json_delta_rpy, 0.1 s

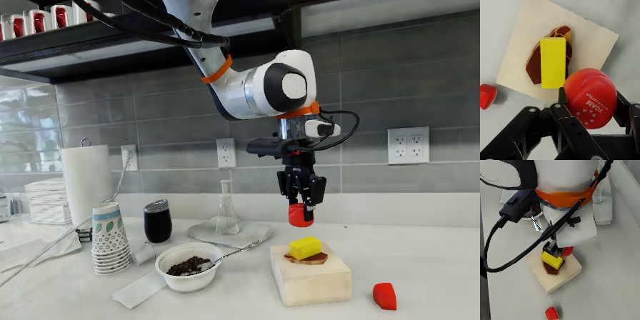R 525 -175 144, 1 -1 -100, 60 80 0, 42. Camera -17 -312 333, 88 46 -11, 46 -89 -7

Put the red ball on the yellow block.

{"arm": {"position": {"x": -3.3, "y": -3.3, "z": -0.3}, "grip": 0.02}}
